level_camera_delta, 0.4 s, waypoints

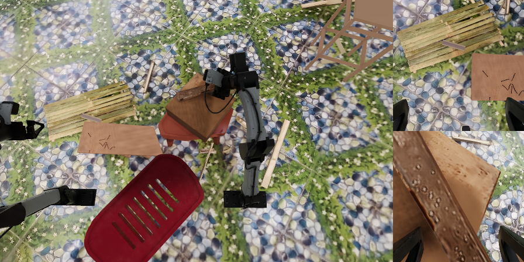R 77 809 443, -53 78 32, 20 -25 95, 77. L -645 725 225, 1 87 49, 100 -1 -1, 98. Camera 1199, 0 96 27, 100 0 0

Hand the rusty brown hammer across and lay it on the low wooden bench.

R503506500499501498487 L500500500
